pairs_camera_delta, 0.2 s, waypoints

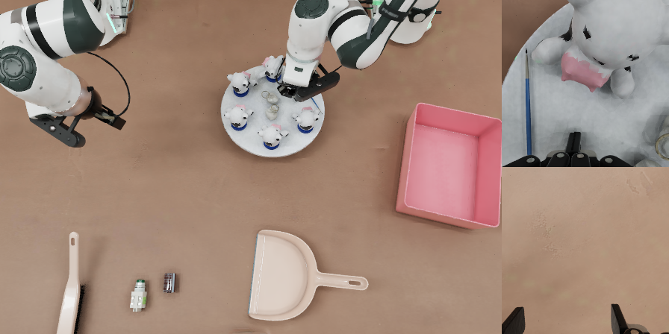R -367 -134 936, 3 8 100, -85 -53 6, 77. L 135 -211 1093, 2 37 93, -88 44 -16, 1. Camera 1047, -2 -34 -94

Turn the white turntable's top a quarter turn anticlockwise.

R: position x=+0 y=+0 z=+0 rotation rx=-0.2 ry=+0.0 rz=+0.2 grip=+1 | L: position x=-21 y=-22 z=+21 rotation rx=+1.2 ry=-4.6 rz=-11.4 grip=-1
